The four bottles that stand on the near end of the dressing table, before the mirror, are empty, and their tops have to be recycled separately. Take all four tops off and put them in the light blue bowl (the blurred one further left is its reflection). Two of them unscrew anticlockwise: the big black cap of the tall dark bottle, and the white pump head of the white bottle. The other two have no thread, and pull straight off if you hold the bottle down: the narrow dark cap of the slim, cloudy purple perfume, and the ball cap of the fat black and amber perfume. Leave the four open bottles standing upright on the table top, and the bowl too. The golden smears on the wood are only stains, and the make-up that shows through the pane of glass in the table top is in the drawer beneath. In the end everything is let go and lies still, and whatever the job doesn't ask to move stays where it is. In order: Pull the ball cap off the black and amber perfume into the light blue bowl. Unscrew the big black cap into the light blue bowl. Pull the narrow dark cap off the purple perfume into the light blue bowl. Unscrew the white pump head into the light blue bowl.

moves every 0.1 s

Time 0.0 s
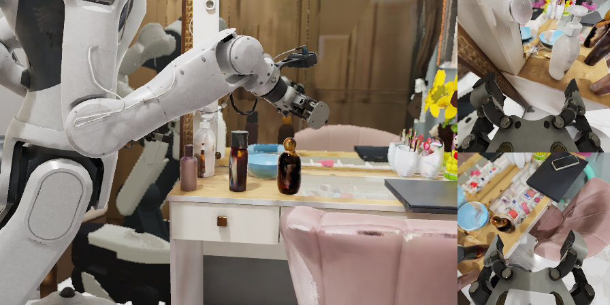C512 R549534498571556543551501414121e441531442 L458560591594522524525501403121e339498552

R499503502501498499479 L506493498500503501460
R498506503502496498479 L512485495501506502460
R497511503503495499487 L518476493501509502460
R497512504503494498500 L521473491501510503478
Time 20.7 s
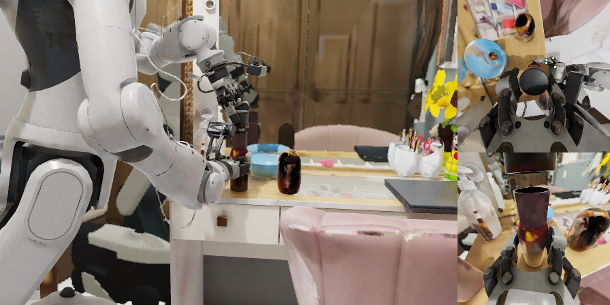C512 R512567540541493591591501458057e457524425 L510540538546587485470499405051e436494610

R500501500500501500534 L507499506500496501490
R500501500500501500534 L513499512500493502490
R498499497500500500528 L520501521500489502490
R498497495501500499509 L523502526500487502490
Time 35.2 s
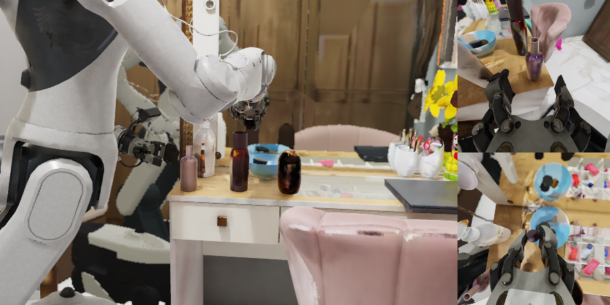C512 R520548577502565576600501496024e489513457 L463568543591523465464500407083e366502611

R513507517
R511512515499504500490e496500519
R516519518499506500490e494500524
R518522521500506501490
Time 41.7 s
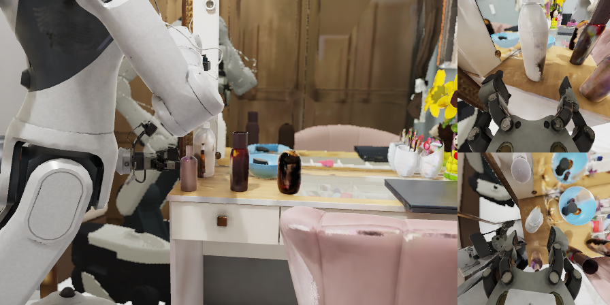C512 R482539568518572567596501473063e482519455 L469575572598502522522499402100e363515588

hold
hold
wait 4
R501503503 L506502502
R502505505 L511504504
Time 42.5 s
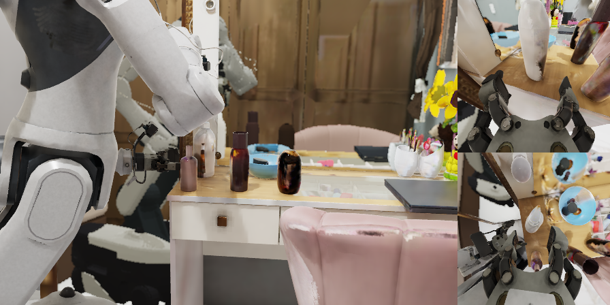C512 R482539569519572567596501473063e482519455 L470576572598502522522500402100e364516588

R503509509 L519504506
R503512512 L524505507
R503514514 L527502507
R503515514e500499510 L526500507
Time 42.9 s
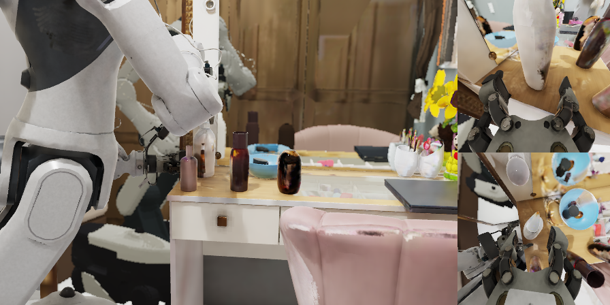C512 R484544573519572567596501473063e482520458 L480578575598502522522500402100e369518588

R502514512500500500484e500499509 L525499507500500499476
R503512510499501500484 L525500507500500499476
R501507506499500500491 L520500505500500499484
R500502504 L515499504
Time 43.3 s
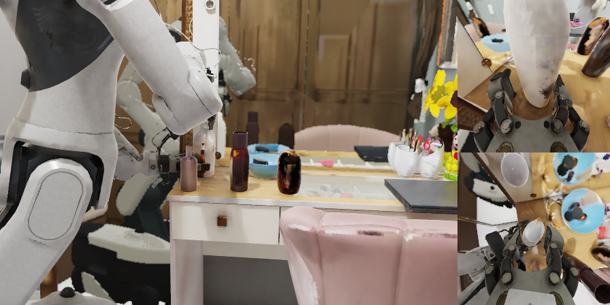C512 R485548576519572566596501472048e481519460 L488578577598501522522500402077e375521587

R500501502500500500460 L508500502500500500460
R499500501500500500460 L503499501500500500460
R499500501501500500466 L501500500499500500460
R499500501500500500469 L501500500499500500460
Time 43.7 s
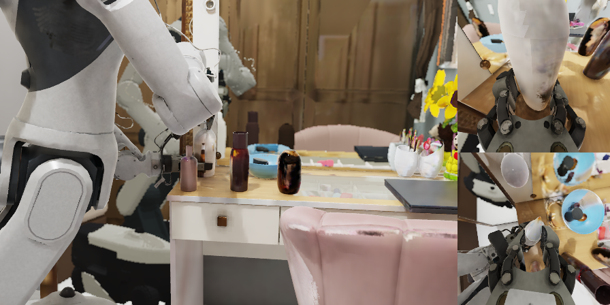C512 R485548577519572567596501472031e481519460 L489578577598501522522500402061e376521587

R500500500500500500469 L501500500500500500460
R500500500500500500469 L501500500500500500460
R499500500500496500490 L501500499500503500490
R499500500500492500490 L501500499500506500490
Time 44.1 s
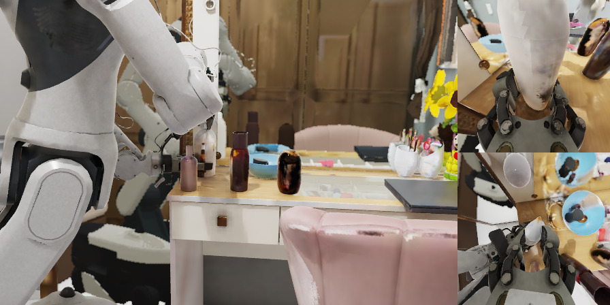C512 R485548577516572567597500476031e482519460 L490578577598501520520499402061e376520589

R500500500500486500490 L500500498500510500490
R500500500500482500490 L500500497500513500490
R502500499500481500490 L500501497501514501490
R502500499500481500490 L500501497501514501490
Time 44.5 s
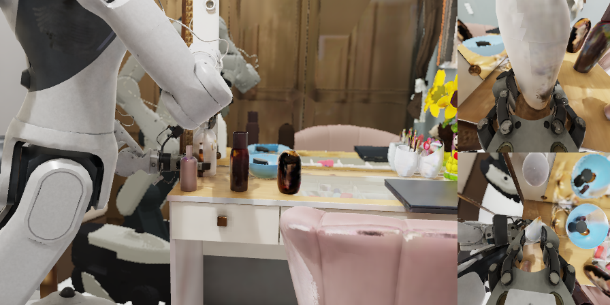C512 R484548577497572569600500504030e487516458 L490578576600501502502499400061e376518595

R502500499500481500490 L500501497501514500490e502494513
R502500499500481500490 L500501498501514500490e503495511
R502500499500482500490 L500501499501513500490
R502500500500482500490 L500501499501513500490
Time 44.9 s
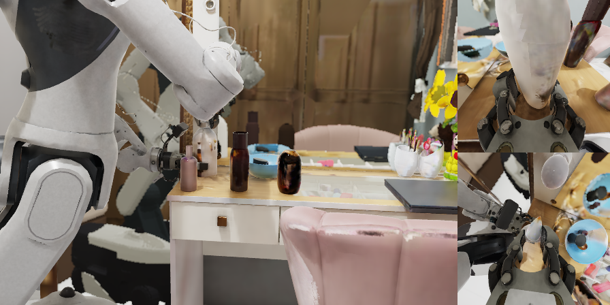C512 R484548577477572566595501532030e492511459 L490578574598501481481498402060e378515601

R502498500499483500490 L499501499501512500490
R501495500499484499490 L499501499502511500490
R501491501500491499490e503495509 L499501500501507500490
R502489502e500499504
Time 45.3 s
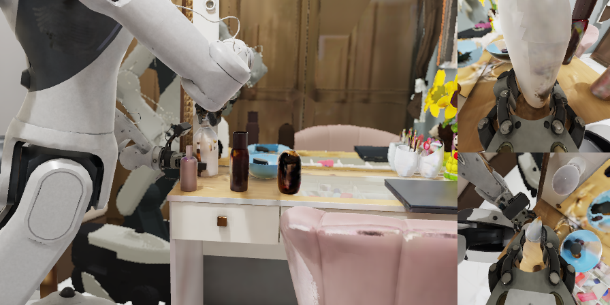C512 R484545577466572560587500549030e495507462 L490578574595501470470499405058e381514604

R500490501
R500491501 L499501499
R501491501
R502492501
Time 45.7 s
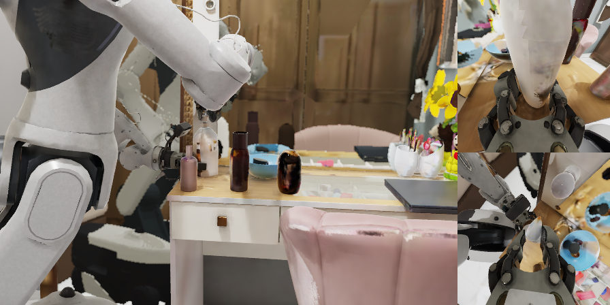C512 R484543577466572560587501549030e495507463 L490578574595501469469499405057e381514604

R501492500
R501492500
R501495500
R502498500
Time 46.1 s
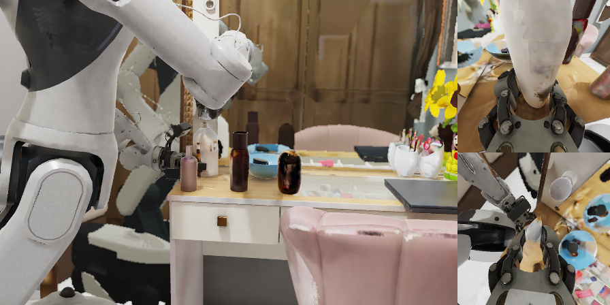C512 R484540577466572560587501549030e496506463 L490578574595501469469499405057e381514604

hold
hold
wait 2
R512500502500504500490 L500500500500500500540
R522500503500508500490 L500500500500500500540
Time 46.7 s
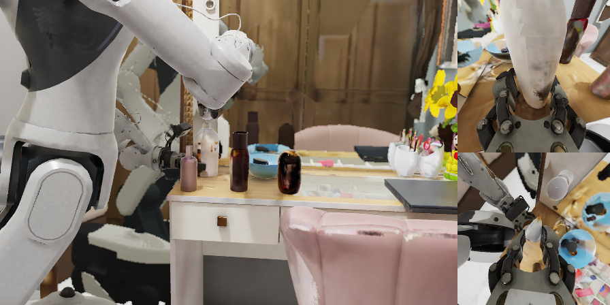C512 R486540578468572562589501546030e496506463 L490578574595501469469499405071e381514604

R531503504500512500490 L495500501500501500539
R535505505500515500490 L490499502500501500520
R531505503499513500490 L489499503500500500506
R530507502499513501490 L481497504
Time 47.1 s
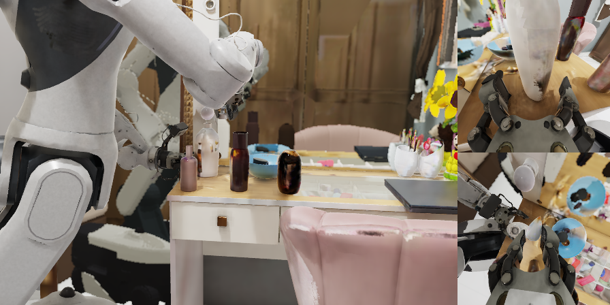C512 R500542579481572566596500528030e496506462 L485578575595501468468500405100e379512606

R533509503500516500490 L473496507
R526508503500512500490 L476497508
R524510502500512501490 L480495507
R531512504500517501490e492508505 L480492507
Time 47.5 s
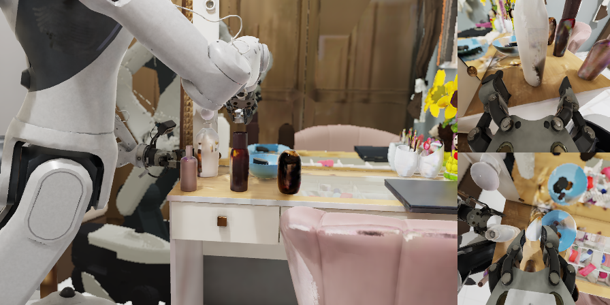C512 R512545580495572569600500507030e495507462 L475577578595501468468500405100e373509608

R521510502499512501490e492507505 L485495506
R519511503500512501490 L495497503
R527514505500517500490 L501497501
R518513502500511501490 L501497501
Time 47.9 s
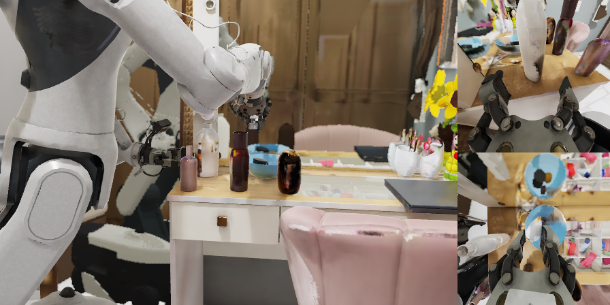C512 R522550580509573568599500486030e492510465 L473577579595502468468499405100e371507609

R515514503500511501490 L501497501
R525518504500517500490 L501498500
R524523504499519501490
R522524505500520501490
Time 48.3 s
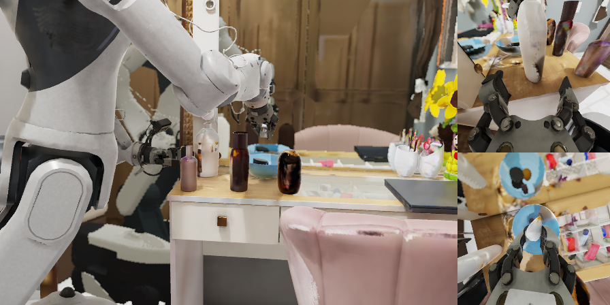C512 R533557581526573563592500462030e489511469 L473576579595501468468499405100e371507609

R519526506500519501490
R516528505499519501490
R514527505499519501490
R509525506500516501490
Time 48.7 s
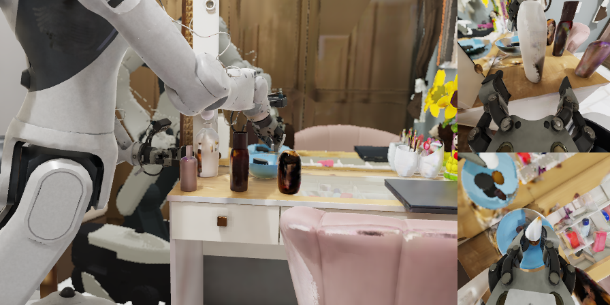C512 R541567582543573553578500437030e485512477 L473576579595501468468499405100e371507609

R504518505500511501490
R501516503500506501490
R502514503500504500490
R501515501499504500490
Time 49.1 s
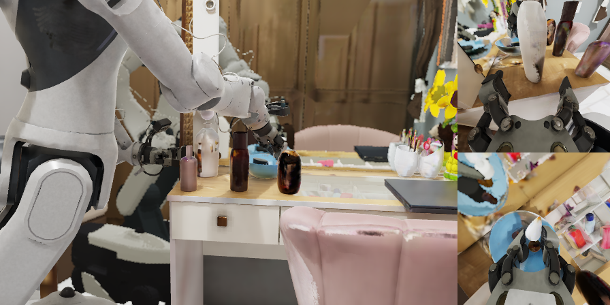C512 R542573583548573549571500430030e482512483 L473576579595501468468499405100e371507609

R500511502500503500490
R500509502
R501508501500502501490
R501508501
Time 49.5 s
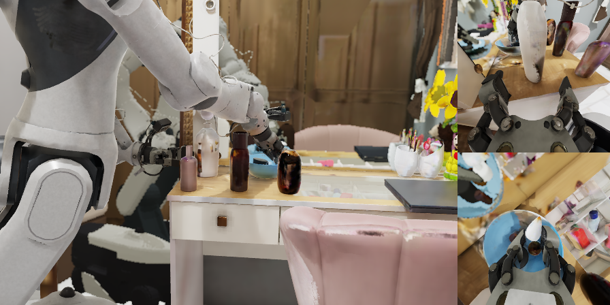C512 R543577583549573547569500428030e480511486 L473576579595501468468499405100e371507609

R501506502500502500490
R500504502
R499503502500501500514
R500502501500500500514
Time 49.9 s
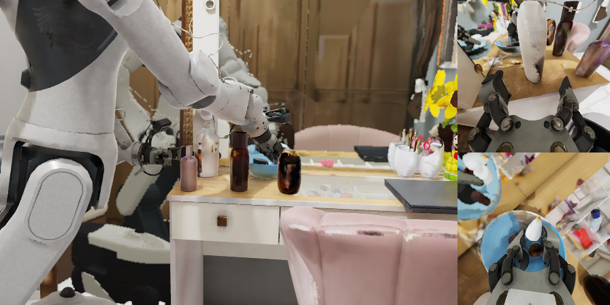C512 R543579584550573546568500426036e479510488 L473576579595501468468499405100e371507609

R500502501500500500512
hold
hold
hold
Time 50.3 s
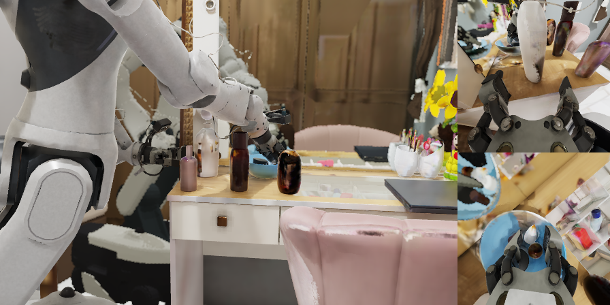C512 R543579584550573546568500426043e479510488 L473576579595501468468499405100e371507609

hold
R499494500
R498488499
R496475496
R494466492
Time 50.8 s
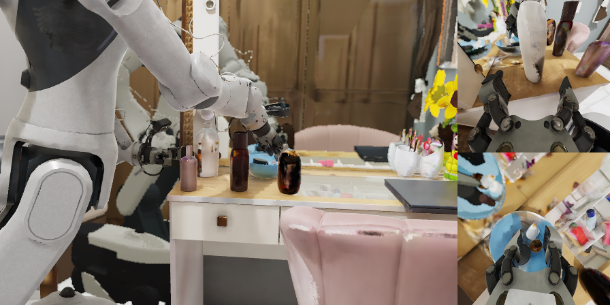C512 R542571583549574546567501426043e481511484 L473576579595501468468499405100e371507609

R491459491501499499540
R488458488501499499540
R484461485500500500532
R482462483500500500513
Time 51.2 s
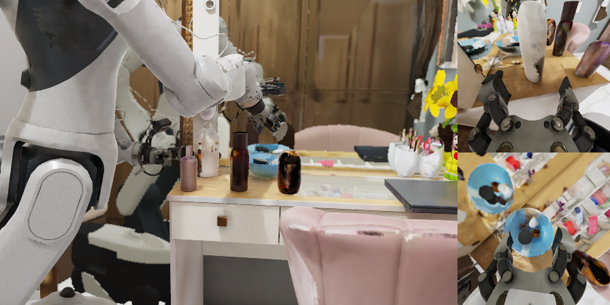C512 R536555578549574546567501426086e485513476 L473576579595501468468499405100e371507609

R485471487500499499505
R490480491
R495492494
R498497498e496503499
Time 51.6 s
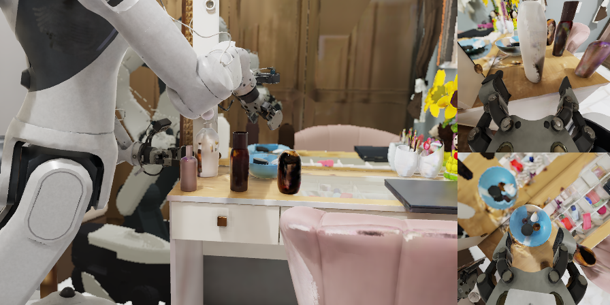C512 R533547575550573546568500426089e487513471 L473576579595501468468499405100e371507609

Re496504500
R497502500
R498501500
hold
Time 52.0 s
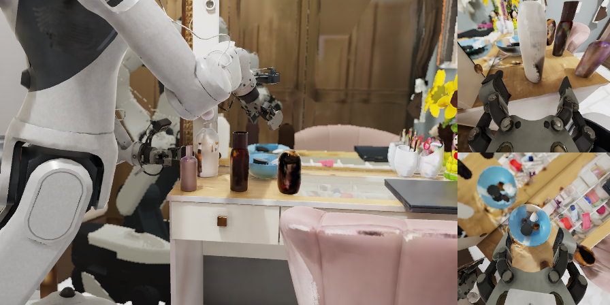C512 R533548575550573546568500426089e486514472 L473576579595501468468499405100e371507609

hold
hold
hold
hold
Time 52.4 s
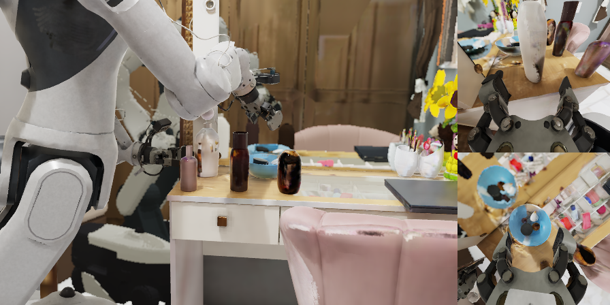C512 R532548575550573546568500426089e486514471 L473576579595501468468499405100e371507609

hold
hold
hold
hold
